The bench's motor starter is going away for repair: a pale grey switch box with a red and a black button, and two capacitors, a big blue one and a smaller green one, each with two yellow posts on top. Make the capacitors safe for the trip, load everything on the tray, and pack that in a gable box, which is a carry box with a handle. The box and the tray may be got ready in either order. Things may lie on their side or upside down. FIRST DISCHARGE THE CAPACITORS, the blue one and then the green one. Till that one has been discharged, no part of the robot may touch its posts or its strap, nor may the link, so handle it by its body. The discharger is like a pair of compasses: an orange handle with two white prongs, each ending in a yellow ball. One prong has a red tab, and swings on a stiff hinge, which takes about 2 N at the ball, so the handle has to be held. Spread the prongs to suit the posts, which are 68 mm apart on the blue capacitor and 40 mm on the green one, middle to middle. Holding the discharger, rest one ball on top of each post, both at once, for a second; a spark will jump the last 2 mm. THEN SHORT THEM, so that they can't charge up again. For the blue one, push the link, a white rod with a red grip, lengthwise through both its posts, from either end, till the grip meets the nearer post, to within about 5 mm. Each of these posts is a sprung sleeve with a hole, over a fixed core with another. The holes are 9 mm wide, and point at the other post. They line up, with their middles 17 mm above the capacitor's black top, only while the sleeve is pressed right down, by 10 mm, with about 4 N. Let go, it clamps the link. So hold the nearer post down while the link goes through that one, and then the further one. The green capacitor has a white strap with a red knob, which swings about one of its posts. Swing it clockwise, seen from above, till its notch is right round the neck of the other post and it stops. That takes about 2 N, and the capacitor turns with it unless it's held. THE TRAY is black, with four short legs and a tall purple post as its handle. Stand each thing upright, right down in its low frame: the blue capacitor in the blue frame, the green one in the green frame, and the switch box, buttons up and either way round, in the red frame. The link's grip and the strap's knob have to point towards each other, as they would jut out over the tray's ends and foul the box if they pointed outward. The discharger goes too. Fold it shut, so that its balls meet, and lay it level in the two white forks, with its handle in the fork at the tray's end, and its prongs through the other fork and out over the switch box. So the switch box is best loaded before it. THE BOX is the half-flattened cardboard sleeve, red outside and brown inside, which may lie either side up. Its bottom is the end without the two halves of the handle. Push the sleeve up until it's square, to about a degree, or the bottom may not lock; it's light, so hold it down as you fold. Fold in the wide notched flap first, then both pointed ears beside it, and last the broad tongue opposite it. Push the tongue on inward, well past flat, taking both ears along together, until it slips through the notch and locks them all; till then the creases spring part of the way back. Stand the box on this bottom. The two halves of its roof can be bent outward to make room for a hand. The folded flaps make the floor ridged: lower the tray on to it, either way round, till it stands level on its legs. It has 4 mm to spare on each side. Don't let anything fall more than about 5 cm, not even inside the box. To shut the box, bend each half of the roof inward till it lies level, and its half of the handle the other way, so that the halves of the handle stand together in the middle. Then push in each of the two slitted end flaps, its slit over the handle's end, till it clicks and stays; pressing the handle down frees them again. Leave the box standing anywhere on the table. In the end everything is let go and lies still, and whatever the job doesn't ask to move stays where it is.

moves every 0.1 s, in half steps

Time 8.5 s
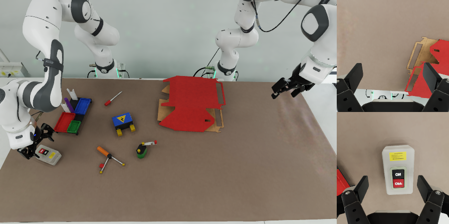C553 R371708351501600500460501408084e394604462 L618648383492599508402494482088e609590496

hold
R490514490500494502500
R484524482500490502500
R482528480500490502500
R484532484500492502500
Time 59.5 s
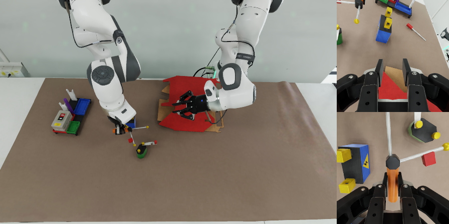C553 R456695370503600503512503401019e414596476 L512683394415550518496461592032e599595485

R522446514492456508490 L570478517542504491494
R526444519492450506490 L562482515548504491495
R532442523492444506490 L554490515554506491491
R535440525492440506490 L550498509558506493500
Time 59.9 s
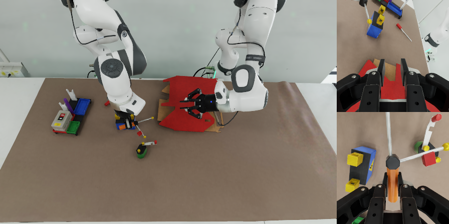C553 R463691374503600504534502406019e415594479 L520678395415545528497444583025e602596482

R537442525492440506490 L546506503560508493492
R539444525492440506490 L544510501560508493500
R540446523492440506490 L542512501560508491493
R538450523492438506490 L540510501560508491500
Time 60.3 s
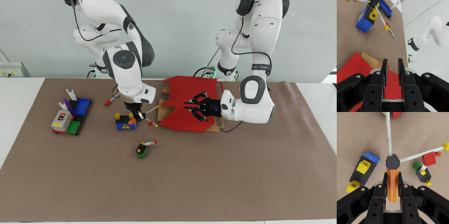C553 R472687381503600504560501420019e416593482 L525676395415534540500424565017e604601474

R538450521490438506490 L538510503560510491493
R538452519490440506490 L538508505558510491500
R538454519490440506490 L538508505558510491493
R538454519490440506490 L538506507558510491500
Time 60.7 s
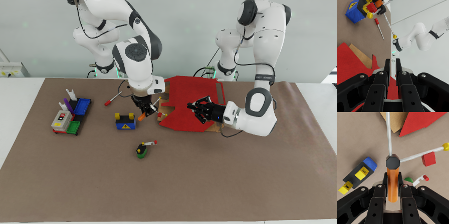C553 R481685387503600504581500441019e417593484 L528676394416522549502410543010e606607465

R540456517490440506490 L534504509560510491493
R540456517490440506490 L530502509560510493500
R540458515490440506490 L518500512560508493493
R542458513490440506490 L510498516558508495500
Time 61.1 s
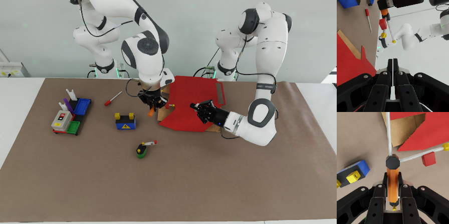C553 R490683393503600505594499466019e418592486 L531676395417509555502402518002e608613459

R542458511490438506490 L493496524548506495500
R544456509490438506490 L481496530536506495500
R546456509490440504490 L473494535524506495500
R544458503490444504490 L471494539518506494500
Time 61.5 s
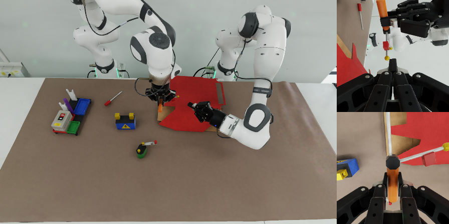C553 R497682399502600505600498492019e420592487 L528676396418501557503400506000e608615457

R530462495490456504490 L477496538514504494499
R514466482490472506490 L477500538512502492499
R503468472490484506490 L479502538512502490499
R497470468492490504490 L479502538510502490499
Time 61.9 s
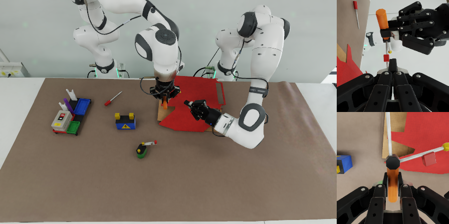C553 R502681402502600504600498508019e421592487 L524676399419498558504400503000e607615457

R495470466492492504490 L485500534510500490499
R495470466492494504490 L489498532508500490499
R495470466492494504490 L491498532508500490499
R495470466492494504490 L489498532508500490499
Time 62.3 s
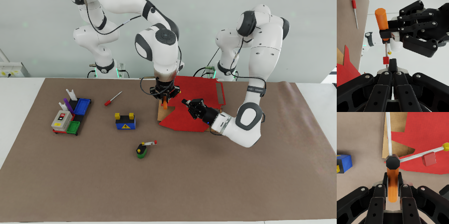C553 R502681402502600504600498508019e421592487 L522676401419498558505400503000e606615457

R495470466492494504490 L487500534508500490499
R495470466492496504490 L485500534506500490499
R495470466492496504490 L489500532506500490499
R497474470494496502490 L495500528506500490499
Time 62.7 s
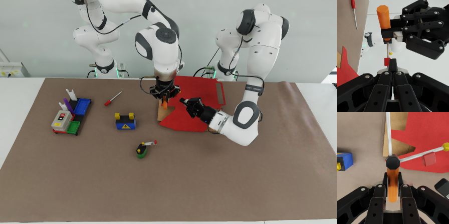C553 R502680401501600503600499509019e421592487 L519676402419498558504400502000e605614458

R497480474494496502490 L501500526506502490499
R497482476494496502490 L503500524506502490499
R497482476494498502490 L504500522506500490499
R497482476494498502490 L504502522506500490499
R497482476494498502490 L504502522506500490499
R497482476494498502490 L504500522506502490499
R497482476494498502490 L504500522506502490499
